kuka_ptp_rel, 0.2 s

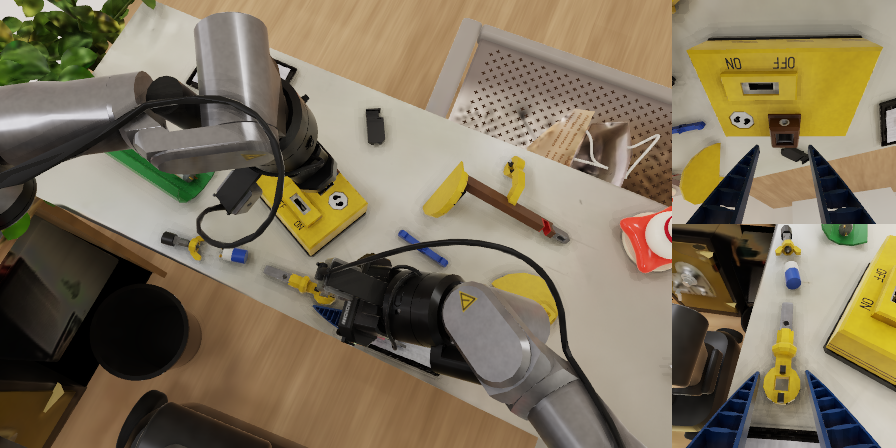R joints -58 -72 74 -100 53 -42 9, 333 -102 19, -4 71 -70, 100 7 2, 44. L joints -88 26 -60 -72 -109 -82 56, 488 -28 101, 22 -12 -97, 49 87 0, 48. Camera 228 -157 758, 27 10 -96, 35 -94 0

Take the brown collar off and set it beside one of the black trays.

R: PTP_REL {A1 0.00, A2 0.06, A3 -0.05, A4 0.04, A5 -0.05, A6 -0.03, A7 -0.07}
R: GRIP(44.9)
L: PTP_REL {A1 1.00, A2 -1.62, A3 -1.16, A4 2.63, A5 -1.02, A6 2.21, A7 0.99}
L: GRIP(47.7)
